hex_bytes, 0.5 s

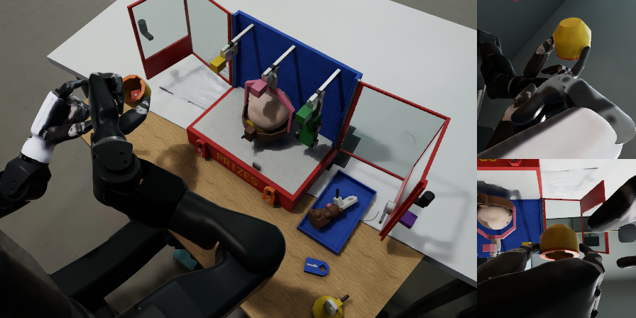R -199 577 518, 48 46 75, -83 -6 56, 55, tips -23 96 167, -25 170 181, -27 98 112, -47 103 114, -63 103 107. L -279 579 491, 79 -56 -24, -8 -49 87, 65, tips 48 96 159, 49 182 162, 42 111 102, 62 113 95, 78 117 89. Camera 821, 0 84 54, 100 0 0

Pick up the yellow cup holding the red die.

7E083B60F7BD6657A8DAF8008008008008008008008008008008008008008008008027FD8047E28097F0068800800800800800800800800800800800800800800800
